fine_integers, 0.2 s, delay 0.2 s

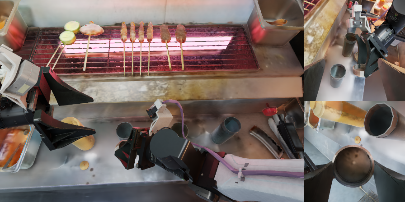R 175 69 193, 48 72 -50, 27 -66 -70, 62. L 225 142 338, 20 -97 -11, -95 -22 22, 87. Camera 59 9 708, 46 -2 -89, -2 -100 1
17511,6900,19251,-21773,-517,-7304,6152,22539,14173,33831,15340,-9884,11369,8700

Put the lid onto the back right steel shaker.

21313,5398,28546,-16872,6097,-3734,4882,21353,13620,32322,15111,-9868,11232,8700
